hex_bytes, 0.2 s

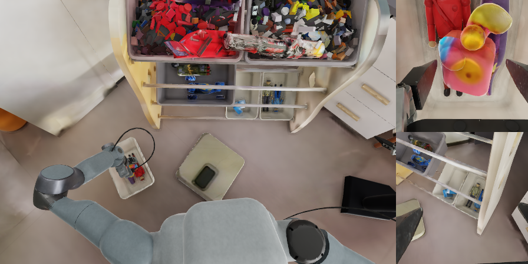R 607 763 246, -44 59 68, 84 -1 54, 101. L -383 1389 221, 0 100 0, -88 0 -48, 75. Camera 1452, 0 96 29, 100 0 0

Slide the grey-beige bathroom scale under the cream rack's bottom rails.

8008008008008008000007F77FF8018028008093DB
